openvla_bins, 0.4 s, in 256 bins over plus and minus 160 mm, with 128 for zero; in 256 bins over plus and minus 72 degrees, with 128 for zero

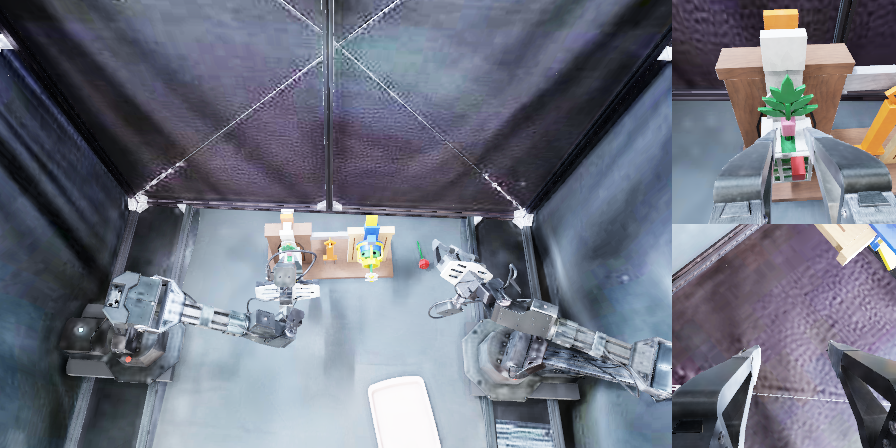R 260 56 1114, -37 -54 76, -78 -27 -57, 51. L -118 90 1171, -4 -73 69, 100 -3 2, 20. Camera 1267, 1 -44 -90

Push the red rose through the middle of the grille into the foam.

125 157 197 110 163 98 210 127 133 124 128 128 128 77
